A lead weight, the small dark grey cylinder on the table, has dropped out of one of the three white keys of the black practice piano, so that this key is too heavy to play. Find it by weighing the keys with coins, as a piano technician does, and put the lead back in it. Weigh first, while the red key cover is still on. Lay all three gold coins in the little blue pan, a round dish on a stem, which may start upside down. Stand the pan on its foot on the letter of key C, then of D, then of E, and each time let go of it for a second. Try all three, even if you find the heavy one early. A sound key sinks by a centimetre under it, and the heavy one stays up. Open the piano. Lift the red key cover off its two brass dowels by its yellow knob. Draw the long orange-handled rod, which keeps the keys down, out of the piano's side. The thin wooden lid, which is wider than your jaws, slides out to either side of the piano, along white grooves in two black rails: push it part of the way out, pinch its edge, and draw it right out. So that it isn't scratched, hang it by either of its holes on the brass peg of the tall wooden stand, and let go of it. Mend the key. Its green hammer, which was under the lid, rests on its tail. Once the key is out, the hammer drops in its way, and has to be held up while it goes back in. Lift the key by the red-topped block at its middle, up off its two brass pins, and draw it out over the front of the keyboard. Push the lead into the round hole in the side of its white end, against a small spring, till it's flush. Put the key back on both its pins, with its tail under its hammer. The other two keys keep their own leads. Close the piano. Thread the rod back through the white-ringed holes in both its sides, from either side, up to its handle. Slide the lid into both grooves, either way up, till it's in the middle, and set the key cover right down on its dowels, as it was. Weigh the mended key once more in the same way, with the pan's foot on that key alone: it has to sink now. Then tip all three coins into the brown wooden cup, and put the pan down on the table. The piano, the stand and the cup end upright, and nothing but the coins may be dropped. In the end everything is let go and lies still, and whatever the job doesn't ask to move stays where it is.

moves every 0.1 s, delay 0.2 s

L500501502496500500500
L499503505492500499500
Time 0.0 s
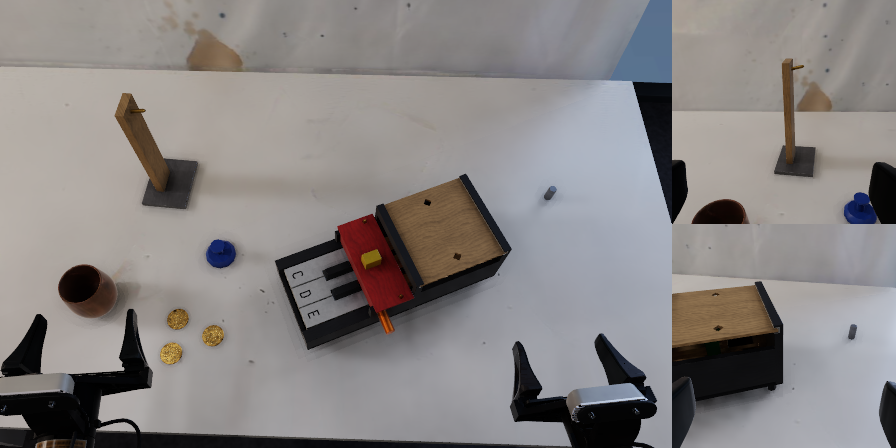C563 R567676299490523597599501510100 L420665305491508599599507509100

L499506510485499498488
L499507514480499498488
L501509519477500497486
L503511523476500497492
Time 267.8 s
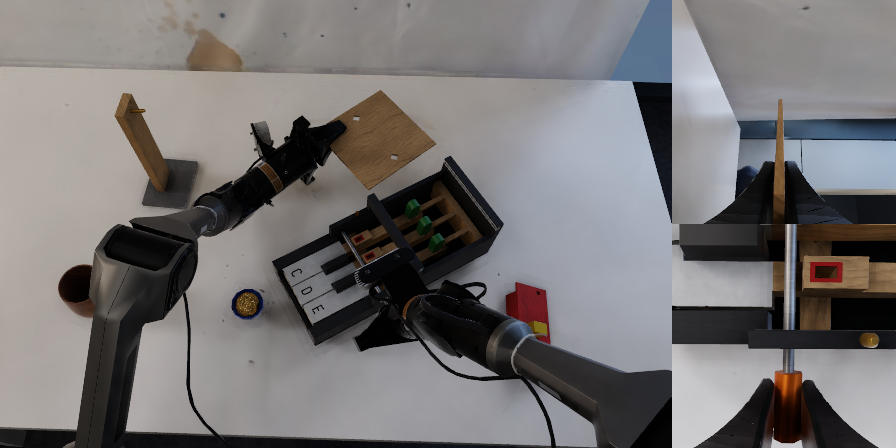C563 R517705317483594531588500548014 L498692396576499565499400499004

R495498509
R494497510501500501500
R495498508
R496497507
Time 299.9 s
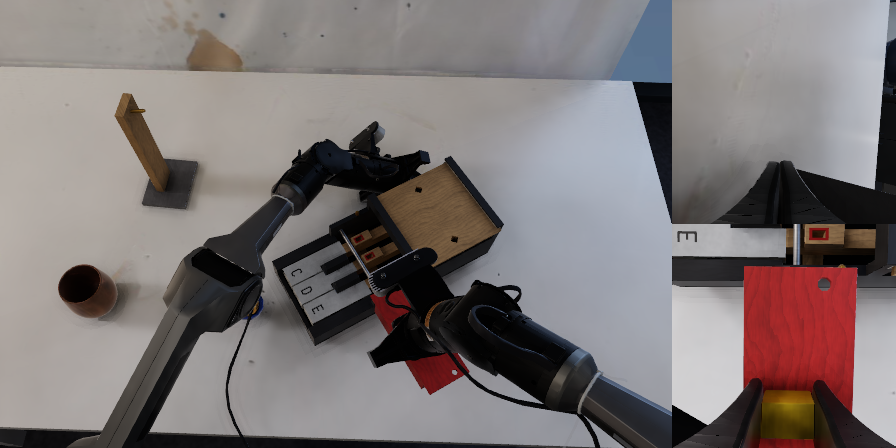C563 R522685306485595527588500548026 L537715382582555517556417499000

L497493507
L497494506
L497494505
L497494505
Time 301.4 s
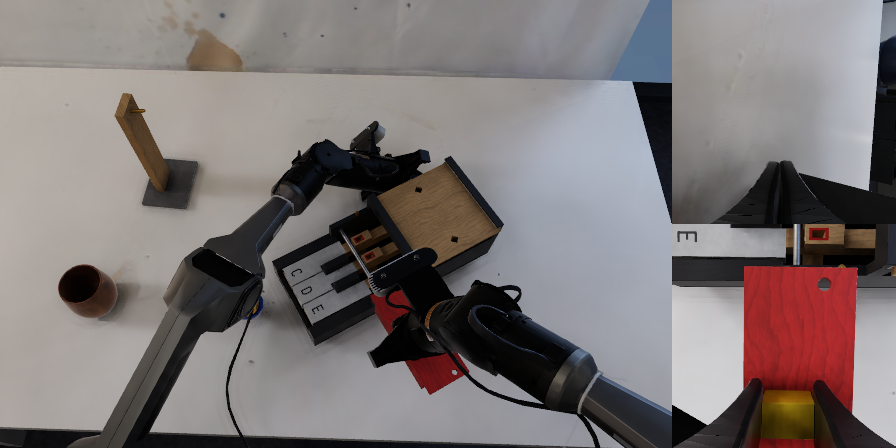C563 R522685306485595527588500548026 L537714382584552517553415498000

L497480502504502485500
L497480501504502485500
L498480499504503485500
L499479498504503486500
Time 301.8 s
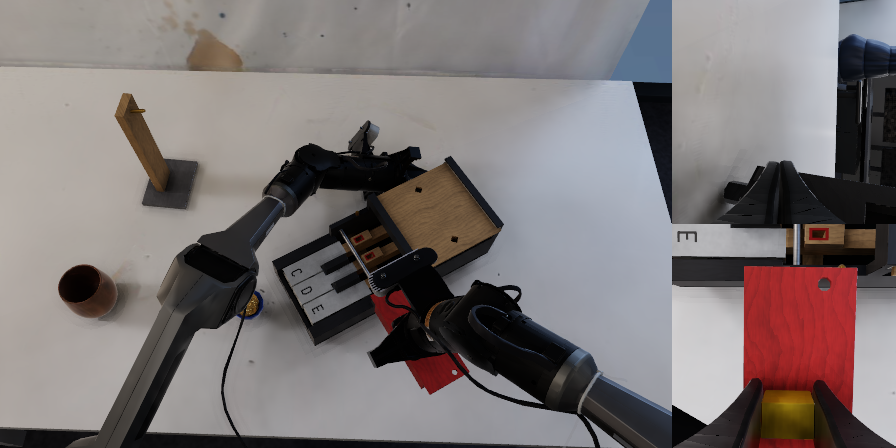C563 R522685306485595527588500548026 L537710382591538516539408496000

L502484494503504490500
L506487491503505494500
L508490489502506497500
L510491488502506498500
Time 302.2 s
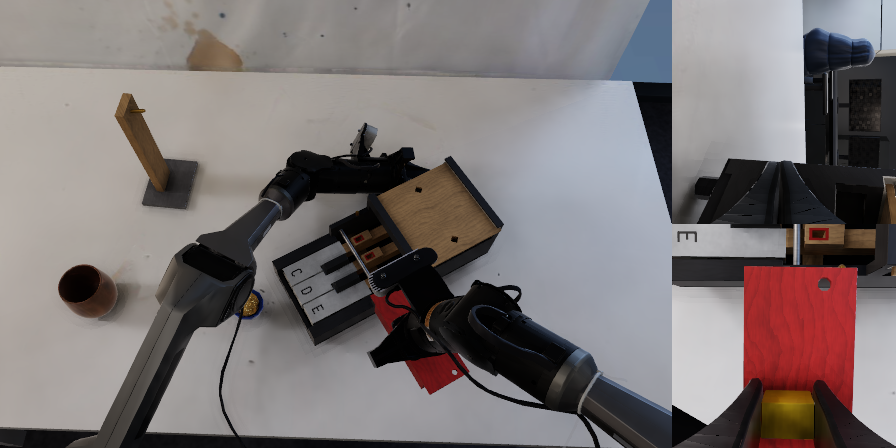C563 R522685306485595527588500548026 L538707380596526514527404493000

L513491483502508499500
L517491479502509499500
L519491475502511499500
L522491471502512499500
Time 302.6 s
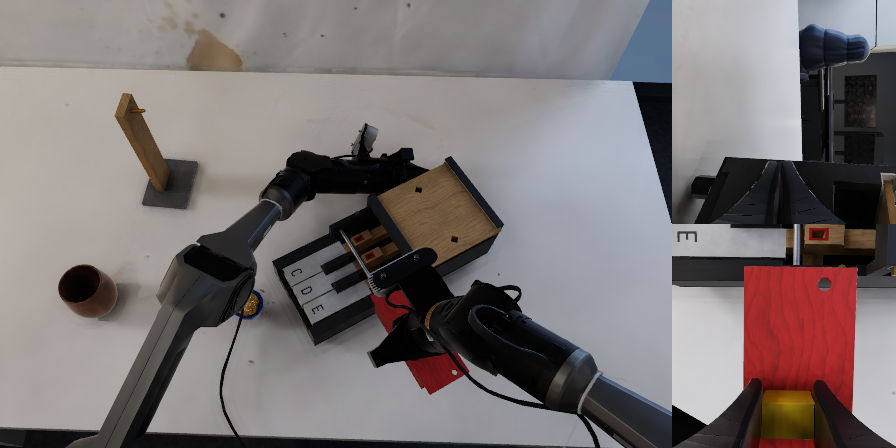C563 R522685306485595527588500548026 L538706380596524512525403493000

L525491467502514499500
L526492464502515499500
L527492462502515499500
L526493462501515499500
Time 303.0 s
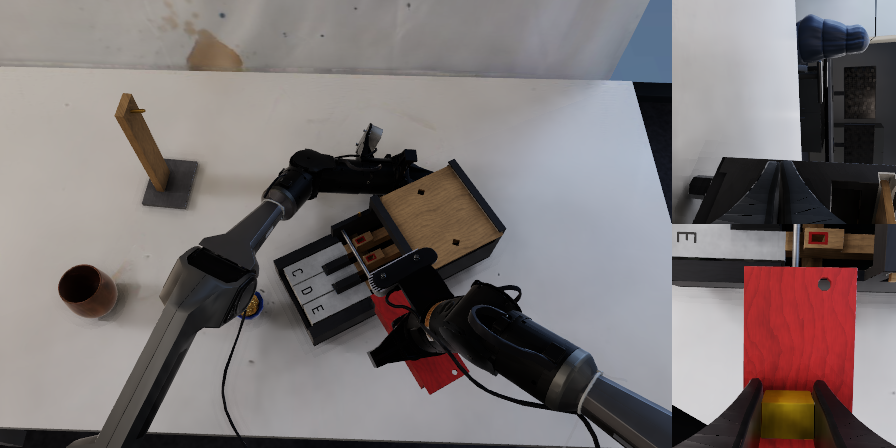C563 R522685306485595527588500548026 L540706378597524508524403491000

L522493467501513500500
L517493472501511500500
L509494484501505500500
L502494493502501499500
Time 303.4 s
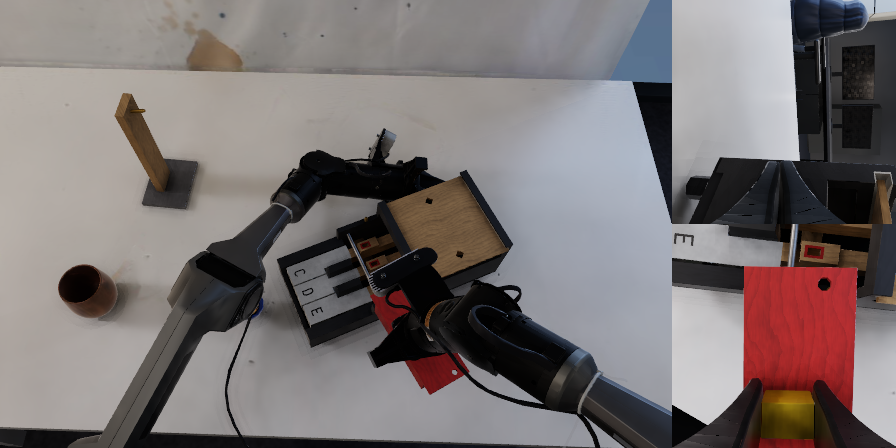C563 R522685306485595527588500548026 L544706373597523501523403490000

L502495493
L500493498502500499500
L497492502502498500500
L495492505502497500500
